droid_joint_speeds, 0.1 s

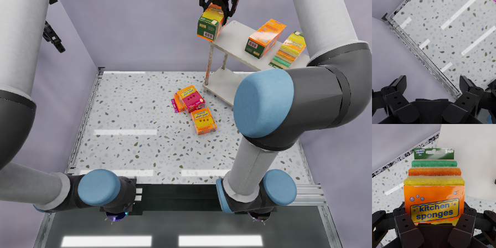R joints -173 -76 60 -76 -88 36, 568 -96 452, 3 3 -100, -48 -87 -4, 64. L joints -173 -91 81 -81 -91 48, 463 491 417, 1 -1 -100, -66 -75 0, 85. Camera -104 15 852, 48 0 -88, 0 -100 0

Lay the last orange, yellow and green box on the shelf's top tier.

[-0.36, 0.06, 0.17, -0.16, -0.05, 0.00, 0.25, 0.00, 0.00, 0.00, 0.00, 0.00, 0.00, 0.00]
